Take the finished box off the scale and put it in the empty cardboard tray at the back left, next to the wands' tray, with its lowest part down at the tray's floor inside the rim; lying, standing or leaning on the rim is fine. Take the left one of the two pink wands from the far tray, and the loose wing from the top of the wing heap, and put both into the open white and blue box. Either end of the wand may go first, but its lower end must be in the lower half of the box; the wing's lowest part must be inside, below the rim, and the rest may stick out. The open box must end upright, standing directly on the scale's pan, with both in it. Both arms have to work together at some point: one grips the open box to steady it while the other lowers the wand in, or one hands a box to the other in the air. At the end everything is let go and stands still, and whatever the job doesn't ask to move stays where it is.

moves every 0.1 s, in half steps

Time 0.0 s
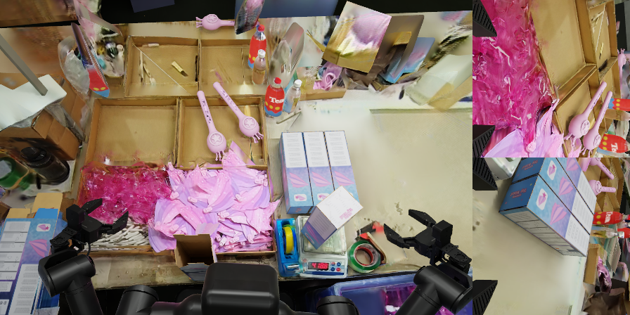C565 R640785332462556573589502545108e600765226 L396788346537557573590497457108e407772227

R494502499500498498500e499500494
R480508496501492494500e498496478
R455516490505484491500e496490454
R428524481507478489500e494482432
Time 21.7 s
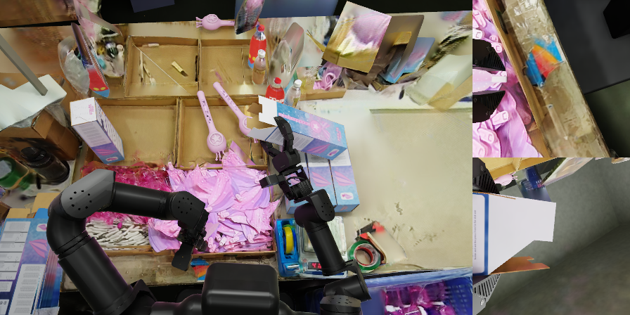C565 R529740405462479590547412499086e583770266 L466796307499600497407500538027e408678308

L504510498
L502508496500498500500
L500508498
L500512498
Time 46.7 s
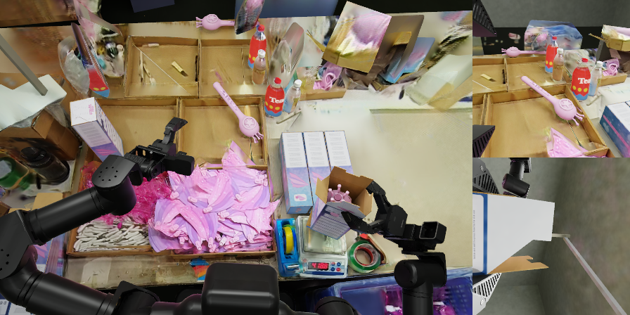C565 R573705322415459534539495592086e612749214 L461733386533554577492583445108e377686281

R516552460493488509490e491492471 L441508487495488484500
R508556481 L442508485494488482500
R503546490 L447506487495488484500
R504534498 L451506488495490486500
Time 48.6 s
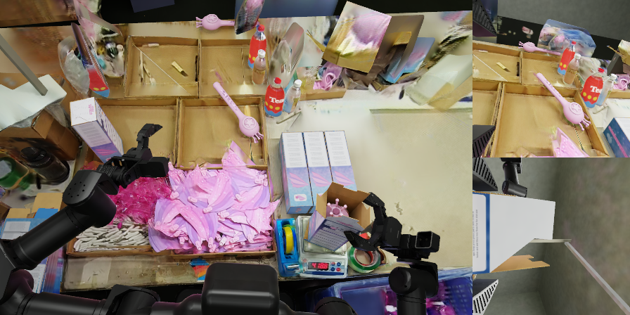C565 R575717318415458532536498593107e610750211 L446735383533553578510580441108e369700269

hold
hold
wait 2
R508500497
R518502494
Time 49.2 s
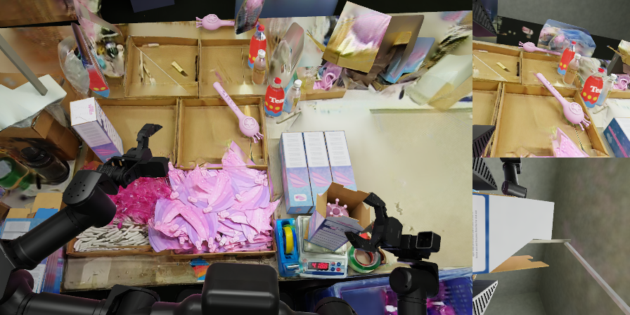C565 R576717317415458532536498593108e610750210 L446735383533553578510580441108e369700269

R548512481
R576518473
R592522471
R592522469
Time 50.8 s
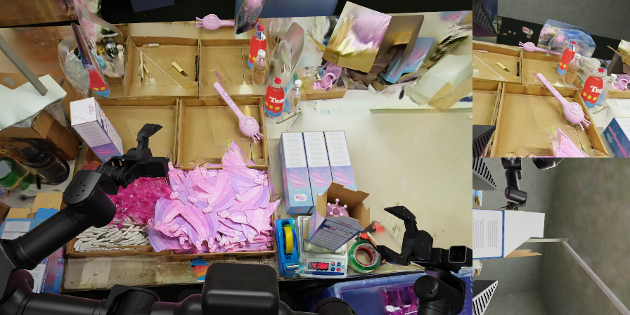C565 R598722309415458532536499593108e612747210 L446735383533553578510580441108e369700269

hold
hold
hold
hold
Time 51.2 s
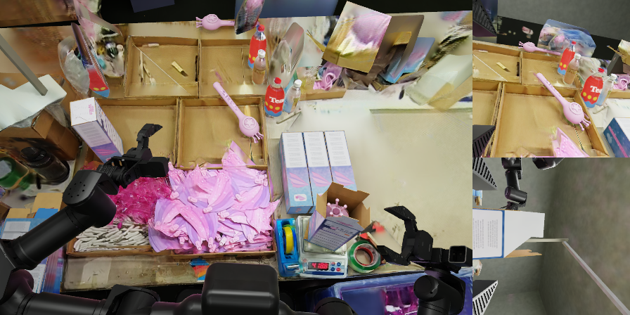C565 R598722309415458532536499593108e612747210 L446735383533553578510580441108e369700269

done
